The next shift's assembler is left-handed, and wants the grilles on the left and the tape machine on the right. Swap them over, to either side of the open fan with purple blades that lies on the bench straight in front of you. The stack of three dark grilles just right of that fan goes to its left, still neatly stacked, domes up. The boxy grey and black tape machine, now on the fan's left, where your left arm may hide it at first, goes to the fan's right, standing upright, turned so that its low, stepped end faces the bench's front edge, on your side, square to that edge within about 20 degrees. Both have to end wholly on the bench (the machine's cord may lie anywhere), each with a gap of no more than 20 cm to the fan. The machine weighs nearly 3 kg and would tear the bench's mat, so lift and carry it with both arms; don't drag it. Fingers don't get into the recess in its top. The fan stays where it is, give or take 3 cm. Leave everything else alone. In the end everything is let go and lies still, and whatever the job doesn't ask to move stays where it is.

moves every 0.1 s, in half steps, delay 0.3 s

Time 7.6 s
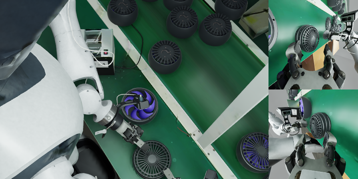C566 R531735281464547580534587464063e496667191 L512734303570558459530424442073e443661396

L502506517
L503504515
L500502507
L500502504
hold
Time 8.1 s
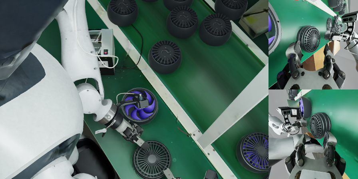C566 R531735281464547580534587464063e496667191 L512734304570559460530425441073e452653394

hold
hold
hold
hold
R502518501502496501500 L502520497498498499500
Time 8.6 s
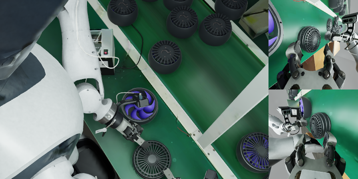C566 R531735281464547580534587464063e496668191 L512735305570559461531425442073e454651393

R502538504502492501500 L504538493498494499500
R501544505 L499546495
R500536507 L499540495
R500522504 L499526497
R496514507e510502506 L503518495
R493514508e509502505 L506516490
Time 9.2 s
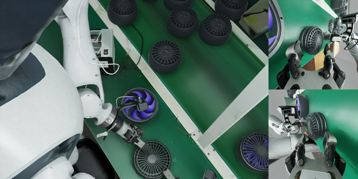C566 R531742281461547579535587466063e498672195 L512741304572559462532424443073e454656390

R494510503 L504510493
R495508504 L501508494
R494510506 L503510495
R494510506 L503512495
R497508505 L499510497
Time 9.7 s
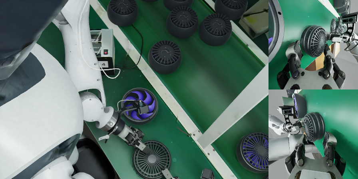C566 R531745282461547579535587466063e499673196 L513745303571559462532424443073e454659387

R498508503 L498510499
R497508501 L498510499
R497506501 L500508500
R499506502 L499508497
R499506502 L498510499
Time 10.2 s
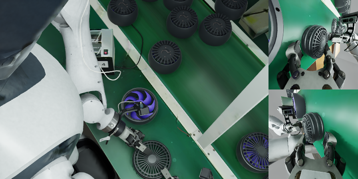C566 R530747283461547579535587466063e498674197 L514748302572559462532424443073e454660386

R497506501e508498502 L497512501
R497504501e507496500 L496512502
L494512503
L494512503
L494512503
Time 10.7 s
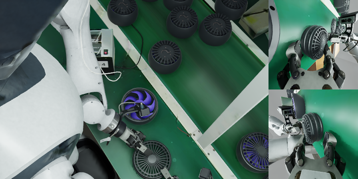C566 R530748283461546580535587466063e499675198 L514748302572558462531423444071e454661385

L494512503
L493512505
L493512505
L494512503
L494512503
L493512505
L493512505
L493512505
L494512503
R500498500 L494504503502498504500
R500496500 L493496505504498505500
R495496504 L497498501
R493496508 L506498497
R494496510 L510500494
R493496512 L508500491
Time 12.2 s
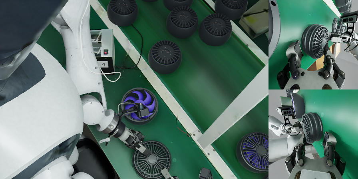C566 R530748283461547579535587466062e499674198 L513748302571560463533425443071e455661385

R493496512 L505498491
R491494511 L504498493
R494494510 L504498493
R494494510 L504496493
R493492512 L505492491
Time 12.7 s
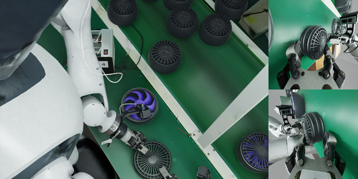C566 R529748284461547579535587465062e499674197 L515747301571560464533425442072e455661384

R492488514 L508490491
R492484514 L508484491
R492480514 L508478491
R492476514 L507472488
R492470514 L509470489
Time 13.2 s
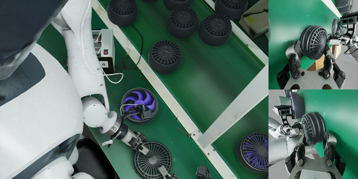C566 R528748285461548578535586464063e498674197 L516747300571561464534426442073e456660384

R492468514 L508470491
R492468514 L508472491
R490476513 L506478490
R490484513 L506484490
R492488514 L506488490
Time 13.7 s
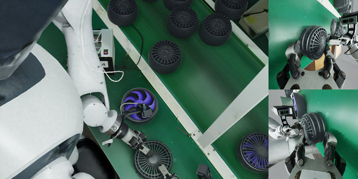C566 R528745285461549578535586463064e499672195 L516744300571561465535427441074e456658385

R492488514 L508488491
R492488514 L508488491
R492488514 L508488491
R492488514 L508488491
R492488514 L508488491
R492488514 L508488491
R492488514 L508488491
R492488514 L508488491
R492488514 L506488490
R492488514 L506488490
R481484517 L502484489495504497500
R470482520505502503500 L494482490493506496500
R457480519505506503500 L482482492494510494500
R448480518508508502500 L475482492496512495500
R437480521507508504495 L464484495497514498500
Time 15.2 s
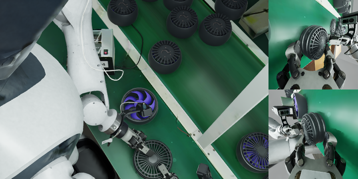C566 R527743285462549578535586463064e498670194 L515743300570561464534426442075e456657386

R430480524505508503505 L459484499497514498500
R426478528507508504500 L454484503495512497500
R424476532507508504500 L451484504495512497500
R426476536507508504500 L452484507497512498500
R428474539510506503500 L453484509497510498500
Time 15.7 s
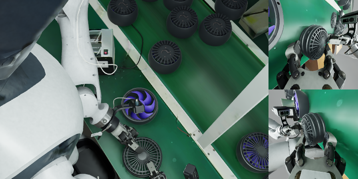C566 R518743287469550581533586460063e491667189 L507742303567561458529426439075e454654391

R431476543510502503500 L453484512495506497500
R432476546507500504500 L452486514495504497500
R436476550507498504500e463518508 L455486518
R439476553509496505500e467524513 L456486520495500497500
R445478558509494505500 L458488524495494497500
